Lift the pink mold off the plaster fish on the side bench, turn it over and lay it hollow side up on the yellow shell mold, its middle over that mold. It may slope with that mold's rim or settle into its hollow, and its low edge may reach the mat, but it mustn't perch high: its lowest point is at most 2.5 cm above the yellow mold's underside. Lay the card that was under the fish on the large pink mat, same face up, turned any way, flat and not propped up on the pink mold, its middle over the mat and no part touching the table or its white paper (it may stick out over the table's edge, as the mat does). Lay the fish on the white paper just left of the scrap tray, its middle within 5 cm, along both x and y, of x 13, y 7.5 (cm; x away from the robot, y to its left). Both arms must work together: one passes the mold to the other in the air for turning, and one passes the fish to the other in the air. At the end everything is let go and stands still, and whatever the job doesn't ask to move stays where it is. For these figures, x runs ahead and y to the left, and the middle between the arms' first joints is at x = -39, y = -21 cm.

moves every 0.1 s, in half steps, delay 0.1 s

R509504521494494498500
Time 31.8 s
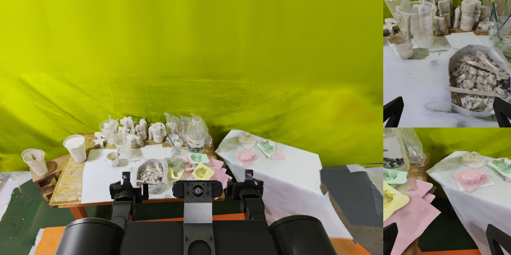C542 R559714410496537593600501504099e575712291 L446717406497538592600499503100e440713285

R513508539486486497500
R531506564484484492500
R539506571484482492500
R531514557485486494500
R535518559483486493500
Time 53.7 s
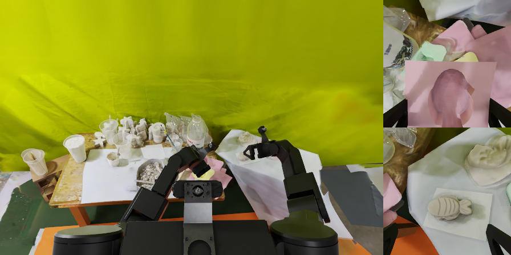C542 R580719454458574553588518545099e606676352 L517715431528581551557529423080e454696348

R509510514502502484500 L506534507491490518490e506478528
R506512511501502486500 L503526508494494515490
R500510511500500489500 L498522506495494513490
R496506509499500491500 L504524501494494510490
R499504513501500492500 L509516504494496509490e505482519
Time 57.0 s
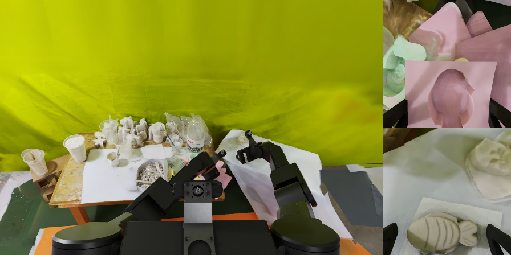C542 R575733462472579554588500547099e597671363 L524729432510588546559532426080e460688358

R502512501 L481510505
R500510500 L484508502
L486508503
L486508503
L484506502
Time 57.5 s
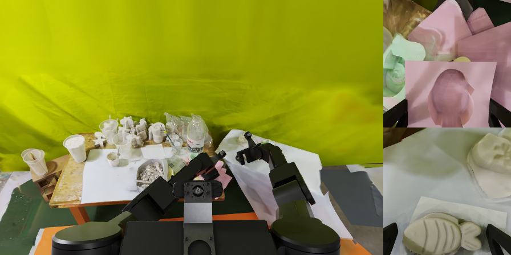C542 R575735462472579554589500546099e596671364 L523730433509588546558533426080e459687359

L487504501
L489504502
hold
hold
hold
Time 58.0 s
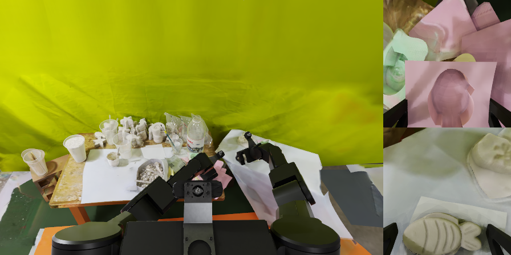C542 R575735462472579554589500546099e596671364 L522731433509588546559533426080e458687359

R500500500500500500467 L498500499500500500520
R502500501500500500467 L498500499500500500520
R500500500500500500479 L498502499500500500516
R500500500500500500490 L503500497
R500500500500500500490 L505500498
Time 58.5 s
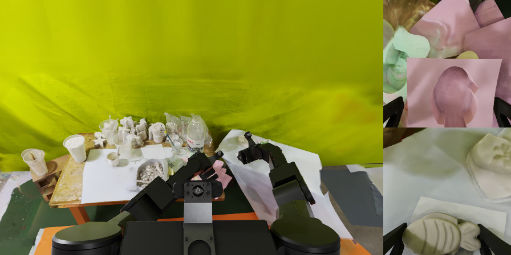C542 R575735462472579554588500547076e596671364 L521731433508588546559533426099e457687359

R500500500500500500490 L505498498
L505498498
L505498498
L504498500
R500488500 L504482491
R500474500 L500466483
R498454499 L498444478506506490500
R496438500505500504490 L487442473509510482500
R490442487504500517490 L476456480511514477500e429516479
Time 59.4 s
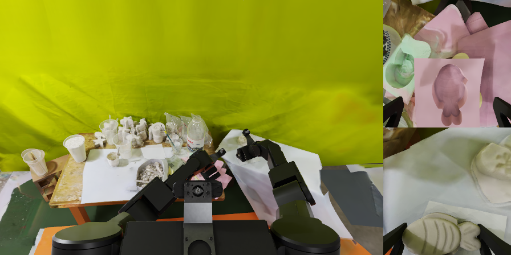C542 R572729462471580552588501548076e597672362 L522722429515586548557532424099e453688357

R480452475501500530490 L478464489514518471500e426510480
R470464467500500534490 L475472497517518472495
R468470466498500533490 L480482490514518471495
R467466468497500535490 L478486491511518472495
R462464470499500536490 L473484498513516473500
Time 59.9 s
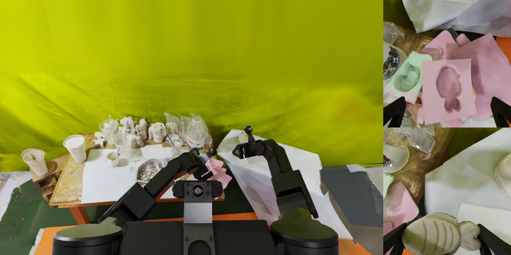C542 R563720455449571549584529546076e599679355 L520715426547572551550526417094e438690352

R460466469499500536490 L473482502514514471500
R453470467497500535490 L475486497511516472500
R449470467499500536490 L475488497511516472500
R449466467499498536490 L472488500513516473500
R453466467499498536490 L470494501510516474494
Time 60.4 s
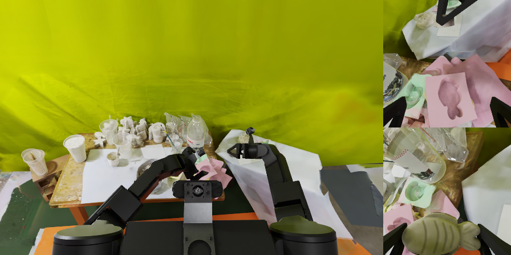C542 R553713447429553546571555544076e596687348 L519707425574547548541525412093e428690349

R457466468498500538490 L469500503508514475494
R456468465496500537490 L465502508508512475494
R454470465497500535490 L467500508509514476500
R454466465499500536490 L466500510511514477500
R454464463498500538490 L467500513511512478500
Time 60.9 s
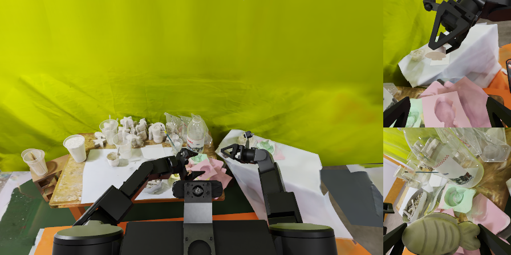C542 R541706440416530544549577541076e590695342 L516703422591518536532524408084e422688348

R456466464497500535490 L469496514511514478500
R458468464497500535490 L473498509511516477500
R458464464498500538490e447536464 L472502511511514478494
R458466464496500537490e446534464 L470504510510514480494
R462468466497500535490 L475504509509514482495
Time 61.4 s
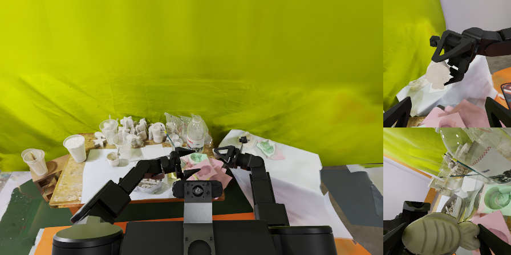C542 R530698432410504543521590537076e580703335 L512697421597488521523529407078e421684352

R471474469500500528490 L479504511506510485500
R482476476500502522490 L485504511504508489500
R491484486499502513490 L495508507502506494500
R492486486500502511490 L502506507501504496500
R496484488499502513490 L500502504504506495500
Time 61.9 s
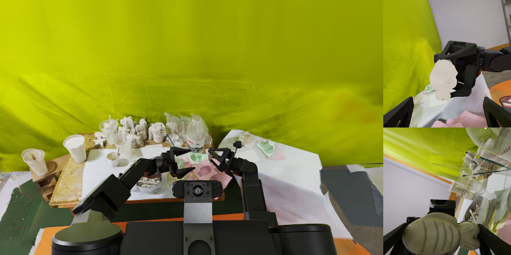C542 R524695428410491542507593535076e573707330 L508696421596476513520531407077e422680356

R493486484499502513490 L498504506504504495500
R491490486499502513490 L497502507504504495500
R494488487501502513490 L500504504502504494500
R494488487500502511490 L502504507501504496500
R494490487500502511490 L500502506503504497500
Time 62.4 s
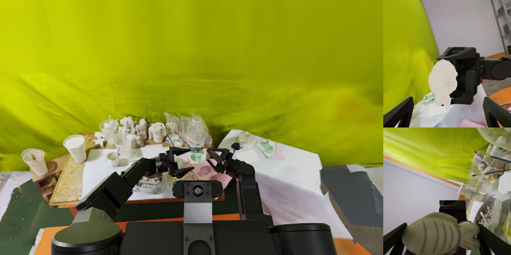C542 R521693426411483543498594534076e569708328 L507695420594467506517532407077e424679358

R500490489502502507490 L499504508
R505494493 L502506507
R509496495 L503506503
R509496495 L503506503
R509498495 L503506503
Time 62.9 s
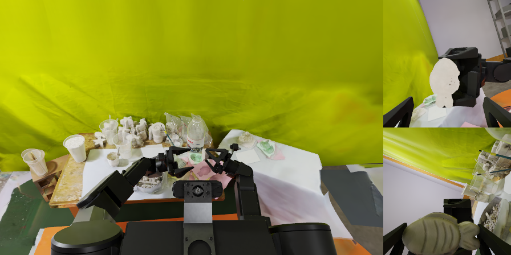C542 R520692425412481543496594534076e568709327 L507694421594466505517533407077e425678359

R506498496 L503504503
R503498499
hold
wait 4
L512496503
L525490503
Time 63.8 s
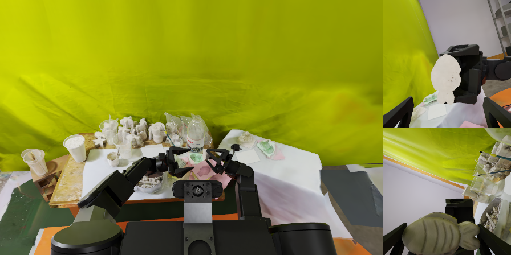C542 R520691425412480543496594534076e568709326 L508695421594468505517533407077e426678360

L538482506503500499500
L540478507
L534478507503500497500
L524484505
L517488507
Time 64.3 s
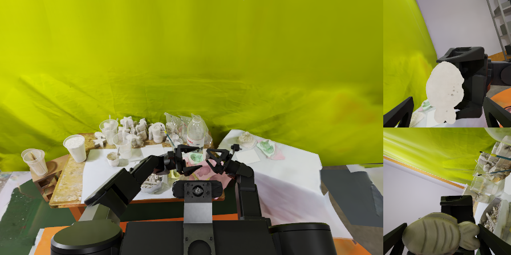C542 R520691425412480543496594534076e568709326 L517693422595469504515535408077e430678362

L515488506
L511488504
L509486506
L509486506
L513484505
